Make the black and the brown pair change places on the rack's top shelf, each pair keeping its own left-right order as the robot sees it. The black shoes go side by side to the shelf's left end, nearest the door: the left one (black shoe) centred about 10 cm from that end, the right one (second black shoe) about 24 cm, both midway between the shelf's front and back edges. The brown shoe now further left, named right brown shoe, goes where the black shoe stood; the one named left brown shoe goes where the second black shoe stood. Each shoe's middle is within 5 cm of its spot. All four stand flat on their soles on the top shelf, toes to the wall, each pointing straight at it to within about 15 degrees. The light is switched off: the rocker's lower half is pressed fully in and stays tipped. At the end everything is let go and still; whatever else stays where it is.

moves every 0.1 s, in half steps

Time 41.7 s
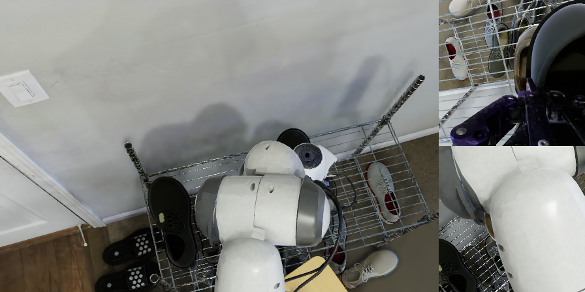C569 R564845343518598501402518495007e516688294

R324462431500472504494
R328462430500472504494
R331462434500472502494
R331462440500474502494
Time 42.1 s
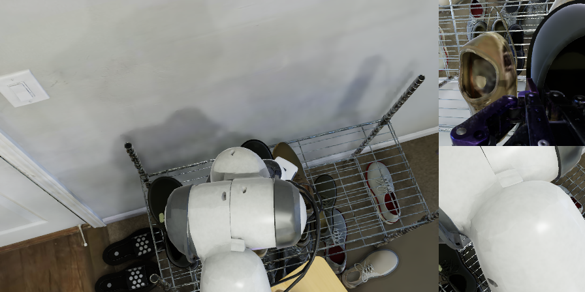C569 R538842334517599504404517479007e504681290

R332476450500478502494
R333490458502482502494
R372540473502490502494
R410584482
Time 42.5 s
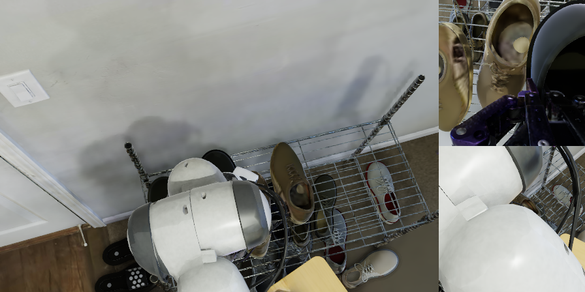C569 R514843328515599506407516468007e492680287

R459618493
R492640503
R503644510502506500494
R501638512502506502494
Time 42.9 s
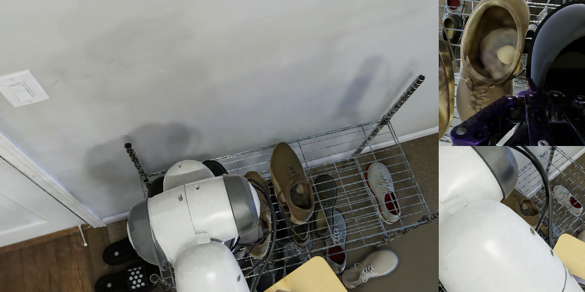C569 R512859324517598505407518468007e490693293

R495620512502506504494
R489604511502504504494
R485582509504504504494
R484566507504504504494
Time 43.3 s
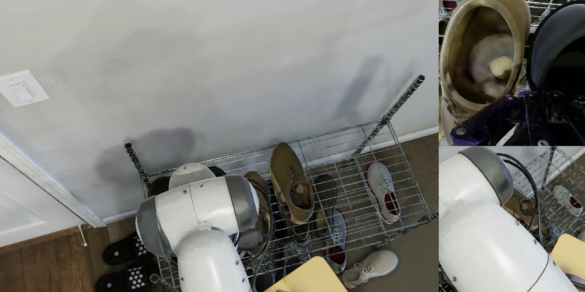C569 R513871324518598505407518468007e490706297

R484546507502504506494
R485530509502504506494
R485520511502504506494
R485514511502504506494
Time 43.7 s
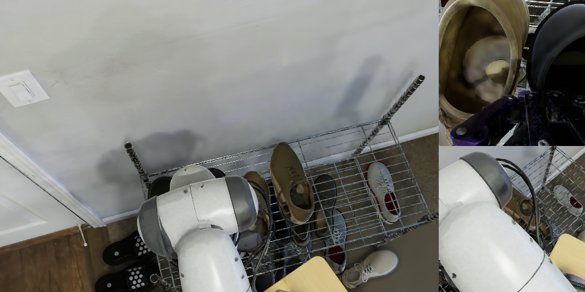C569 R513874324518598505407519469007e491709298

R485514509502502506494
R484514507500502506494
R488514505
R494510502
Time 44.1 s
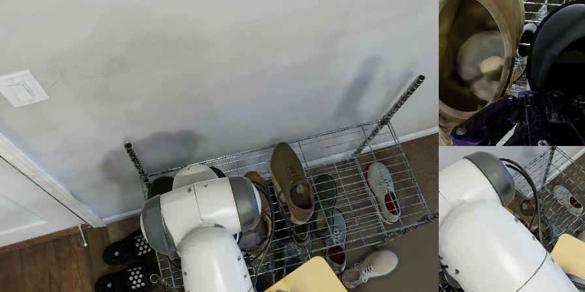C569 R512876325516599506406517469007e492710298

R498506500
hold
hold
hold
hold
